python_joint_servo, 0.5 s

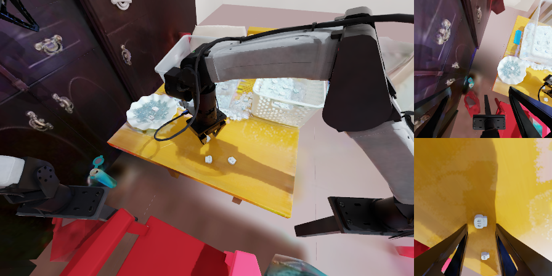R joints 63 144 126 -74 0 23, 212 24 19, -2 -4 -100, 65 -76 2, 46. L joints 12 77 99 -83 5 11, 280 445 318, 50 2 -87, 0 -100 -2, 98. Camera -83 0 424, 59 6 -81, 5 -100 -3
right.servo_j([1.107, 2.509, 2.191, -1.295, -0.002, 0.397])
right.gripper.move(0.046)
left.servo_j([0.215, 1.345, 1.730, -1.444, 0.090, 0.188])
left.gripper.move(0.098)

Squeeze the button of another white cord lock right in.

right.servo_j([1.108, 2.493, 2.143, -1.249, 0.002, 0.389])
right.gripper.move(0.048)
